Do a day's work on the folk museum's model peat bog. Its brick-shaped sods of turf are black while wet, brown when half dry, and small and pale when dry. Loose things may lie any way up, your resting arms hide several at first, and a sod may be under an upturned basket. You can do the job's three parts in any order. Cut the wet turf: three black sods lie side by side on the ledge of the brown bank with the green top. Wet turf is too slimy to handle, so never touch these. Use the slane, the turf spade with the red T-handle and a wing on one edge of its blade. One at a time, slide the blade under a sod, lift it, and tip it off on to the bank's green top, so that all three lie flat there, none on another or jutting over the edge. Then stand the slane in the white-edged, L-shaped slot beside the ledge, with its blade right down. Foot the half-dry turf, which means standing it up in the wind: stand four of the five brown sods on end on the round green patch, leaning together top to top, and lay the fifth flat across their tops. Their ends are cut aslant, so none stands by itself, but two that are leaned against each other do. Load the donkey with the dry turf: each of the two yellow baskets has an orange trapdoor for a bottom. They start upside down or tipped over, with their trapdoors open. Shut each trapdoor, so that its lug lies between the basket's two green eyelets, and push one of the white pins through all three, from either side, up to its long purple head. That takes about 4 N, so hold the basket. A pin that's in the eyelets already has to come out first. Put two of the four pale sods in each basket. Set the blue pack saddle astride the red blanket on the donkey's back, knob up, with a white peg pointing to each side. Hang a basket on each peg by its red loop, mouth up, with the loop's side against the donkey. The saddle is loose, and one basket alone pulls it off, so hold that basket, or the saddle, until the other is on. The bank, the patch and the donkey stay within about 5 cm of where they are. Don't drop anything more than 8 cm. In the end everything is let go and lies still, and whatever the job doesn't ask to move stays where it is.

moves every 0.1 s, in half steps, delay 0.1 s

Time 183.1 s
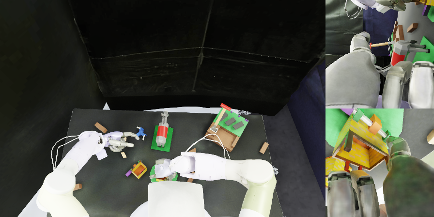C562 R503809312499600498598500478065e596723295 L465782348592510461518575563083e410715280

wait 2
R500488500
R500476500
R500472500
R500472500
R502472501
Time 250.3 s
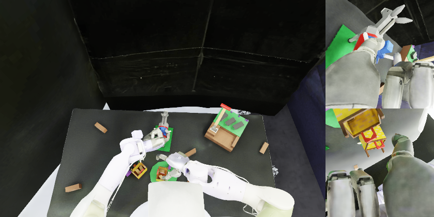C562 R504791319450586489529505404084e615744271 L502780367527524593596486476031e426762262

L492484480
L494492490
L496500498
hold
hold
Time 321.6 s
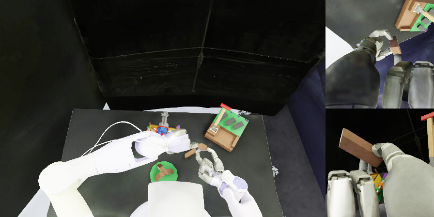C562 R553758334483457589596471504021e611764214 L532739331529589534587461530037e418700286

L564508483528512494500e539498521
L527502491511506496500e516498508
L505500498
hold
hold
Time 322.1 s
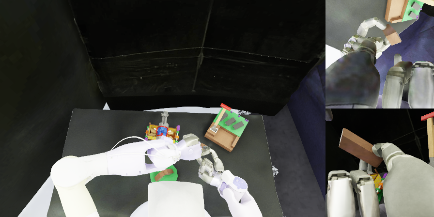C562 R553758334483457589596471504021e611764214 L542741329535581547587453516037e425700291

hold
L505504504501504503500
L506510510501506507500
L509512509499506506500
L508510506500506504500
L506510505500506504500
L505506503
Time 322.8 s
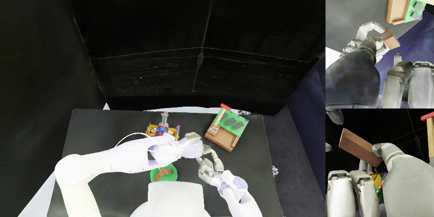C562 R553758334483457589596471504021e611764214 L544743332533583545590457512037e427700292

L504506502
L503508504
L505510504e508490502
L505508504e510488503
L503506504
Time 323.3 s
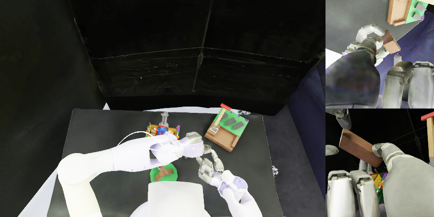C562 R553758334483457589596471504021e611764214 L545745333533583545590458511037e429699293

L504506502
L504504502
L504506502
L503506504
L503506504
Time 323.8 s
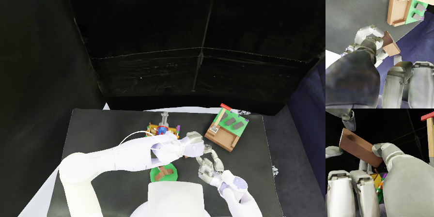C562 R553758334483457589596471504021e611764214 L546747334533583545590458511037e430699293

L502506501
L502508501e506488501
L503506504e508488502
L505504504
L504506502
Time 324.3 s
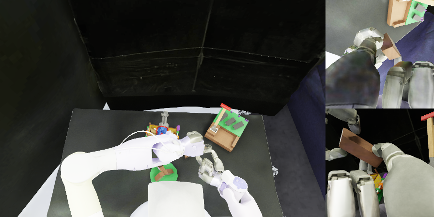C562 R553758334483457589596471504021e611764214 L546748334533583545590458511037e432698293

L502504501
hold
hold
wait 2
L501502498502502501468
L501500498502502501468
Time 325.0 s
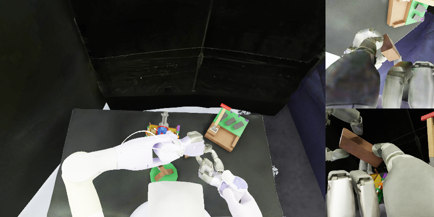C562 R553758334483457589596471504021e611764214 L547749335533583545590458511030e432698294

L500500500500500500488
L500500500500500500488
L500500500500500500488
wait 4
R500500500502500501522
R500500500502500501522
R500500500500500500515
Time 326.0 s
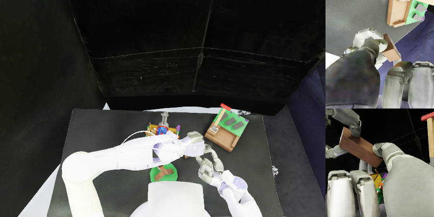C562 R553758334483456588596471504029e611764214 L547749335533583545590458510022e432698294

hold
hold
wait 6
R503506495e504494493
R509518478e512482479
R515534456498502499500e523462462
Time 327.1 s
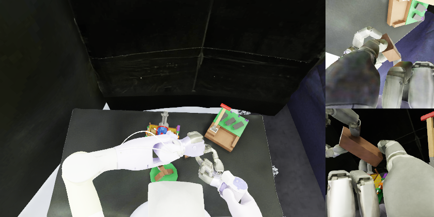C562 R553759333484456588596471504037e612762213 L547749335533583545590458510022e432698294

R517542439e531446455
R516542427e534436454
R512536426e533432460
R508528430e529436472
R502520441500498500500e524448483
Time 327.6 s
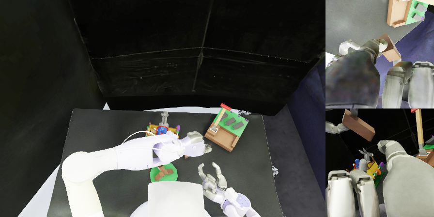C562 R557768316485457589596471503037e619749203 L547749335533583545590458510022e432698294

R501512462e515468492
R500506487e505488498
hold
hold
hold
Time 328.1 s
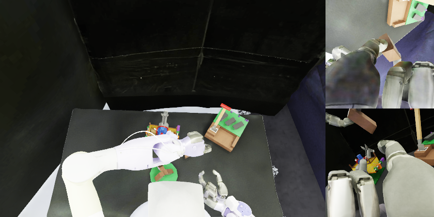C562 R557770310484456589596472503037e622742201 L547749335533583545590458510022e432699294

hold
L489516499495496502490e496508500
L465560494480486508490e483534498
L435614483465476516490e470564492
L408656459453470524490e459584484
L393674432444468528490e453594473
L388668407442472532490e453592464
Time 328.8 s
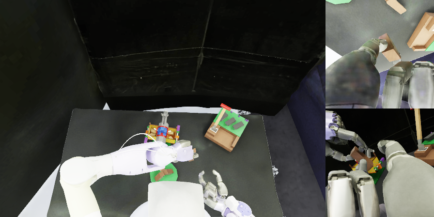C562 R557770310484456589596471504037e622742201 L531776329513596524590478537022e425712291

L396644393445476531490e458580459
L417608401455482524490e468560462
L449564435472490515490e481536475
L481524475490496506490e494514490
L498504495
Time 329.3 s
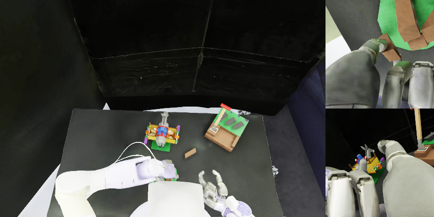C562 R557770310484456589596471504037e622742201 L510804308491599487583515553022e417728283

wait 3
L497502501
L496502503499498497490
L496504505
L496504505
L496504503501498498490
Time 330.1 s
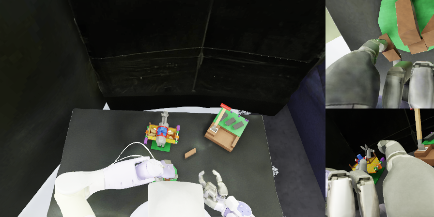C562 R557770310484456589596471504037e622742201 L509805308492599486583514554022e416728282

L496504503
L496504503
L496504503
L496506503499498497490
L497506505
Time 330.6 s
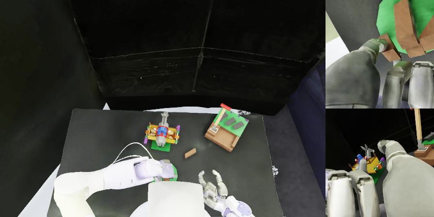C562 R557770310484456589596471504037e622742201 L508806309493599486582513555022e416729282

L497506505
L498504504
hold
hold
hold
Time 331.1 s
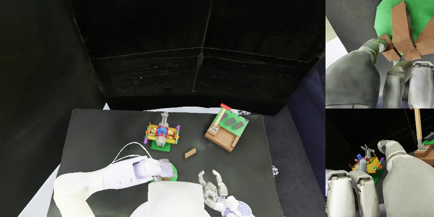C562 R557770310484456589596471504038e622742201 L508807310494599486582513556022e415729281

hold
L501500498500500500521
L501500498500500500521
L500500500500500500514
hold
hold
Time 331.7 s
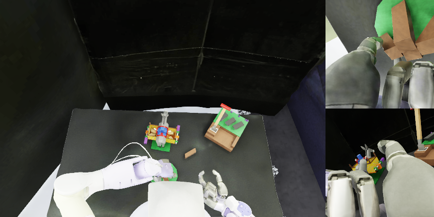C562 R557770310484456589596471504038e622742201 L508807310494599486582513556037e415729281

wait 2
L499488502
L501476503
L503472504
L503472504
L501472503
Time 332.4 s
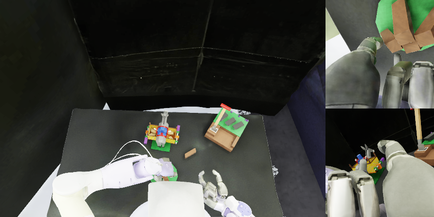C562 R557770310484456589596471504038e622742201 L508803310494599486582513556037e415728282

L499484502
L500496500
hold
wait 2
L491496505499496497500e491502491
L471484517494486490500e469506472
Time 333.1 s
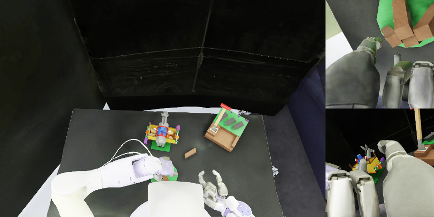C562 R557770310484456589596471504038e622742201 L508800311495599486582512556037e413726280

L443472534487472480500e447508445
L410462547486462475500e431506422
L381454551488458474500e428496407
L365452547494460477500e432484402
L365452539497464483500e444476410
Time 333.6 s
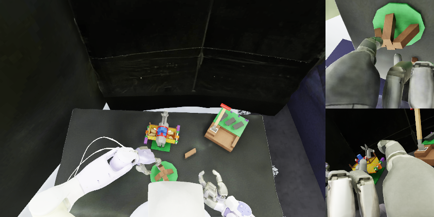C562 R557770310484456589596471504038e622742201 L487790321519596479564504577037e400727264

L387460525501472489500e462474428
L429474512501484494500e477482455
L471490504e493492483
L496498500
hold
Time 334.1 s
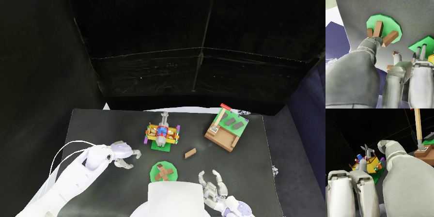C562 R557770310484456589596471504038e622742201 L467782326530594483550500587037e392723251

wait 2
R498498499501498498500e501498503
R493492501507496495500e504500506
R485486504515492487500e505504513
R477480506521490479500e507506521
R472476506528488476500e509506527
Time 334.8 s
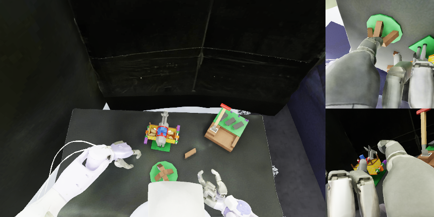C562 R555768310477451584593464505038e623743203 L467782326530594483550500587037e392722251

R468472506534486472500e511508532
R462472504539484466500e511506537
R462470501544482464500e512504539
R462472499547480463500e513502542
R462476497548480461500e513500542
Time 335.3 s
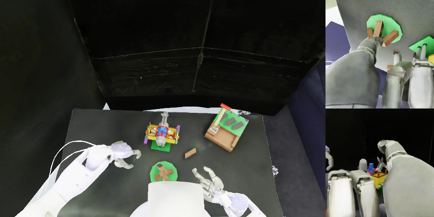C562 R545761311449437558578437500038e626744212 L467782326530594483550500587037e392722251

R462478495551480460500e513496542
R468482493552480461500e513494542
R472490493551480460500e512490539
R475496492548480461500e511488537
R481498493547482463500e510486534
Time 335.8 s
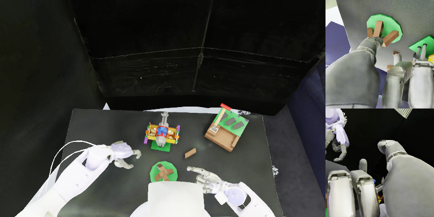C562 R536757309418445516552417477038e629743223 L467782326530594483550500587037e392722251

R487502494544484466500e510486529
R491506496537484469500e507486526
R495506497533486474500e507486521
R498506499526490479500e505488516
R500506500519492485500e504490511
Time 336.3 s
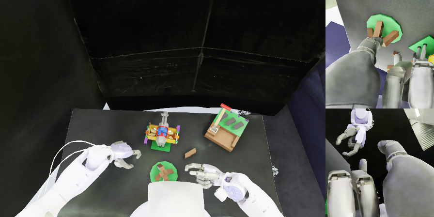C562 R533759307406470488533418453038e631739230 L467782326530594483550500587037e392722251

R500502500511496492500e504494506
Re502498501
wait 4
R500502500e500500500
R500508500504498495500e499502502
R499514502508498493500e497504505
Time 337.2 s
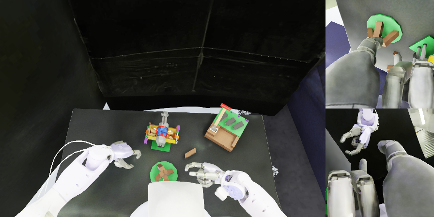C562 R533760307404477483529420448038e631739231 L467782326530594483550500587037e392722251

R497520505512498490500e496508507
R496526507515496487500e495512511
R494532508517494484500e494514513
R494536508520494481500e493516514
R493542510523492480500e491516518
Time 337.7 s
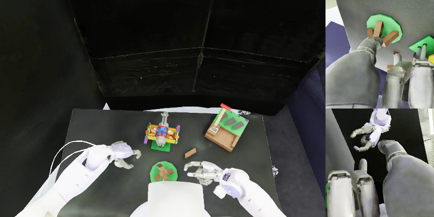C562 R532767308403491477521424439038e630741234 L467782326530594483550500587037e392722251

R490546511525490477500e491518522
R490548515528488474500e489518526
R490550515531488473500e489516528
R489552517532486471500e488516530
R492554521533484469500e487514536
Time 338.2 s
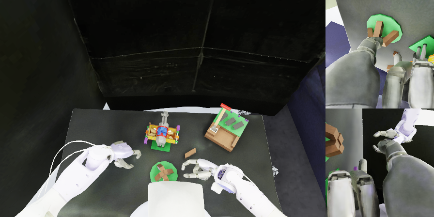C562 R530781312408522469511438422038e627745240 L467782326530594483550500587037e392722251

R493554523534482468500e486512538
R494554526535480466500e485510539
R497552530535478466500e486506542
R500548531536478464500e485502544
R503544535536478462500e486500542
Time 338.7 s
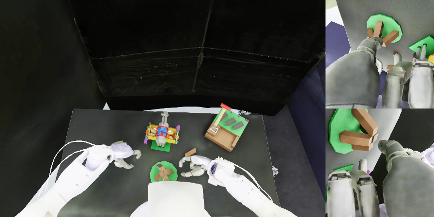C562 R529796318427560467511463408038e624748250 L467782326530594483550500587037e392722251

R506540538536478462500e485498544
R510536543536478464500e486494542
R514530545533478465500e486492542
R516524546533478465500e485490539
R517520546531478464500e487488536
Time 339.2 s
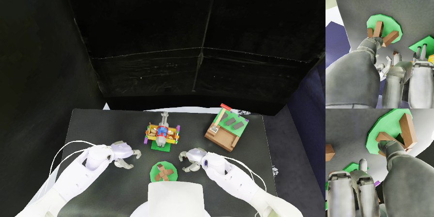C562 R532807329460589481522489403038e620747261 L467782326530594483550500587037e392722251

R518514545527480467500e488486534
R519508543526484470500e490486529
R519504538524486474500e493486523
R515502534520488478500e494488522
R513500529515490483500e494490517
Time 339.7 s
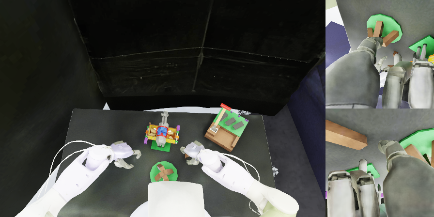C562 R537810340488599500537504407038e617743269 L467782326530594483550500587037e392722251

R510500521511492487500e497492512
R505500512506496492500e499494506
R503500504e499498502
hold
hold
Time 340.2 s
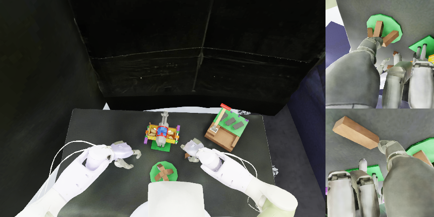C562 R539810344496600507541508409038e616742271 L467782326530594483550500587037e392722251

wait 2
R502508501500498500500
R502514501
R502516501500496500500
R502512501
R499512502
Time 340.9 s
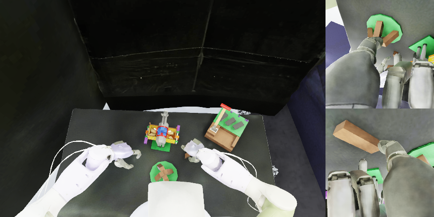C562 R540812344497600507543508410038e616742271 L467782326530594483550500587037e392722251

R497512501
R498510499
R498510499
R498510499
R498508499e498492508
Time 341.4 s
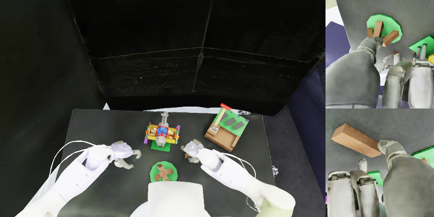C562 R540815345497600507543508410038e615743271 L467782326530594483550500587038e392722251

R499506502e500490509
R500502504
R499506502
R498506499
R498506499
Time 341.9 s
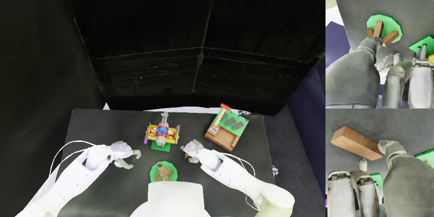C562 R540817345497600507543508410038e615742273 L467782326530594483550500587038e392722251

R499508502
R499508502
R498508499
R498508499
R498506499
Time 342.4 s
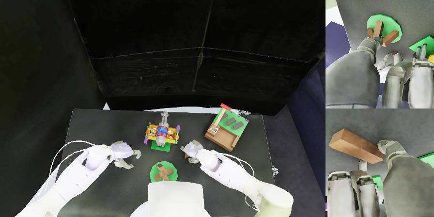C562 R540819345497600507543508410038e614743273 L467782326530594483550500587038e392722251

hold
hold
hold
hold
R500500500500498500466
R500500500500498500466
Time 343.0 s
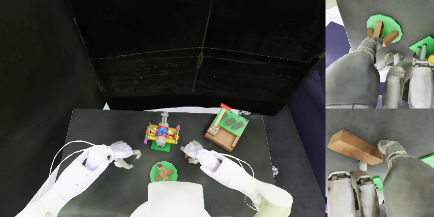C562 R539819345496600507544508410029e614743273 L467782326530594483550500587038e392722251

R500500500500500500489
R500500500500500500489
R500500500500500500489
R500488500
R500476500
R502470501
